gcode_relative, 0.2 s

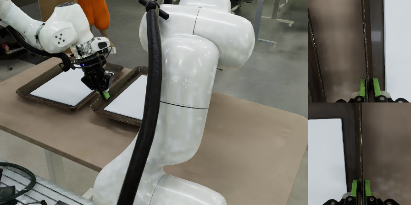R 631 -178 50, -3 29 -96, 9 -95 -29, 9. L 473 85 51, 12 -29 -95, 9 -95 30, 9. Camera -410 -641 704, 74 43 -52, 51 -86 0

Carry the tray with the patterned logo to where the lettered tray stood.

T1 G91 G1 X0.4 Y-0.1 Z0.5 A0.0 B0.0 C0.0 S0.0
T2 G91 G1 X0.0 Y0.0 Z0.0 A0.0 B0.0 C0.0 S0.0
